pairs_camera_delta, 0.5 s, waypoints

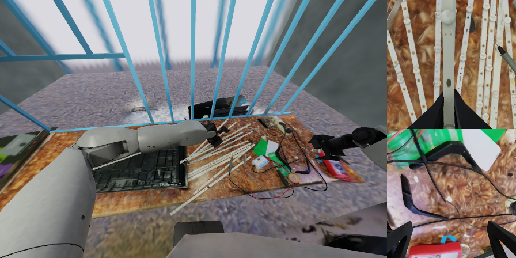R 692 122 620, -8 45 89, 5 -89 46, 89. L 152 95 720, 36 44 82, 51 65 -57, 10. Base. Head 0 49. Camera 706, 1 -66 -75

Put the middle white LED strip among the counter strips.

R: position x=+0 y=+0 z=+0 grip=+1 | L: position x=+62 y=+33 z=+46 rotation rx=+0.6 ry=+1.7 rz=+1.6 grip=-10 | base forward=+0 left=+0 turn_left=-0.2
